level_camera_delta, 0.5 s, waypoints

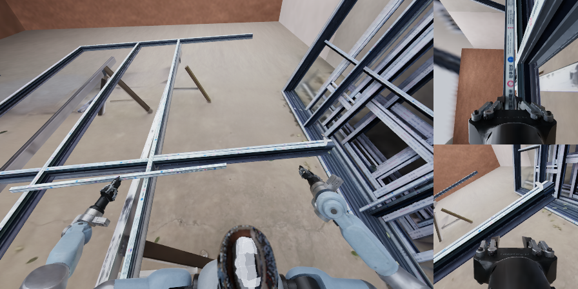R 436 759 560, 11 45 89, 86 41 -32, 49. L -543 806 548, 22 1 97, 1 100 -1, 21. Camera 1669, -2 71 70, 100 2 0

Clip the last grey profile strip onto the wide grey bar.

R500500500500500500501 L679448580504524499479
